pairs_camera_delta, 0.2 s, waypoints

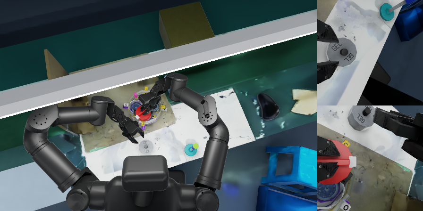R -92 36 1236, -44 61 66, -65 -72 24, 12. L -110 189 1178, 41 64 65, -69 68 -23, 39. Camera 1329, 1 -32 -95

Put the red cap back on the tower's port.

R: position x=+0 y=+0 z=+0 rotation rx=+0.0 ry=+0.0 rz=+0.0 grip=-12 | L: position x=+0 y=+0 z=+0 grip=+1
